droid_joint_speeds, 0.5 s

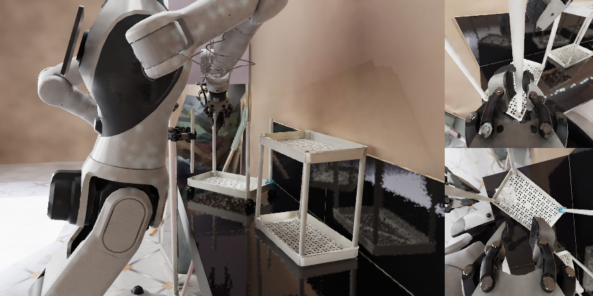R joints -143 90 153 -111 37 25 25, 278 156 277, 18 48 -86, 94 -34 0, 37. L joints 149 -84 -110 -124 91 -39 35, 205 242 224, 86 -50 -7, -50 -87 1, 10. Camera -169 -1154 448, 33 93 -19, 94 -33 0

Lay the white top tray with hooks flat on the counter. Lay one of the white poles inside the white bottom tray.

[0.26, -0.66, -0.08, -0.40, 0.00, -0.01, 0.07, 0.69, -0.55, 0.85, 0.08, -0.27, -0.97, -0.02, -1.78, 1.00]
